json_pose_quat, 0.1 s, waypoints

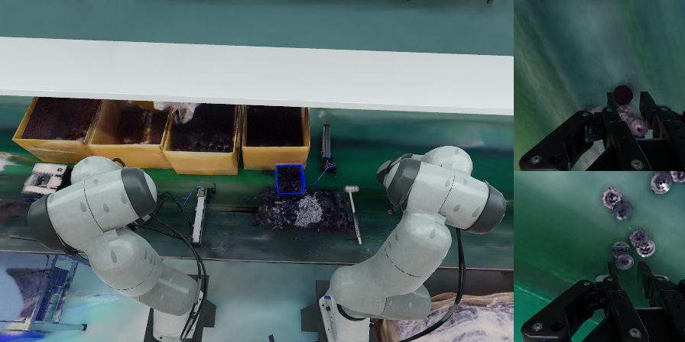R 401 -556 26, -1 0 -100, -50 87 1, 26. L 279 490 27, 0 0 -100, -92 38 0, 29. Camera -99 29 1182, 48 1 -88, 4 -100 1
{"right": {"position": [0.401, -0.556, 0.026], "rotation": [0.007, 0.259, -0.966, -0.003], "gripper": 0.026}, "left": {"position": [0.279, 0.490, 0.027], "rotation": [0.000, 0.556, -0.831, 0.001], "gripper": 0.029}}

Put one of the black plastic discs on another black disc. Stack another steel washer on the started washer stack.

{"right": {"position": [0.403, -0.556, 0.018], "rotation": [0.000, 0.260, -0.966, 0.001], "gripper": 0.027}, "left": {"position": [0.281, 0.488, 0.017], "rotation": [0.001, 0.556, -0.831, -0.001]}}
